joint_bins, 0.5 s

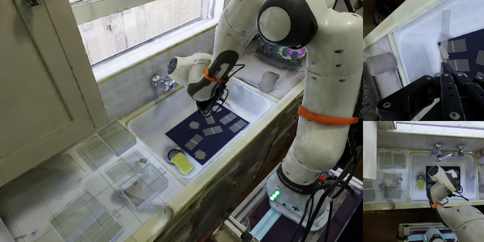R joints 12 17 -10 -131 -45 118 54, 441 -130 144, -25 -67 -70, 23 66 -71, 1. Camera -49 565 868, 51 -46 -73, -67 -74 0

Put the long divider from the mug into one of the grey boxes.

134 120 140 124 153 132 132 0
